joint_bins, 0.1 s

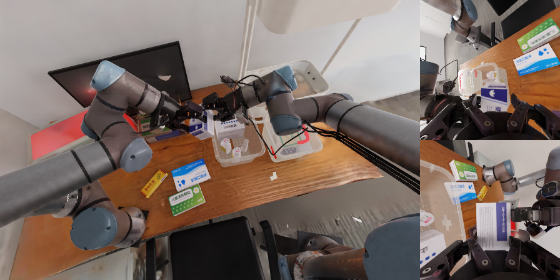R joints 105 -77 111 -134 -32 15, 429 104 240, -12 84 -53, -5 53 85, 68. L joints 53 -104 130 -146 -117 -53, 371 119 258, 10 -63 -77, -11 76 -64, 86. Camera 73 1 755, 44 11 -89, 14 -99 -6

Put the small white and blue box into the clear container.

128 128 128 128 128 128 82 133 129 120 147 132 137 254
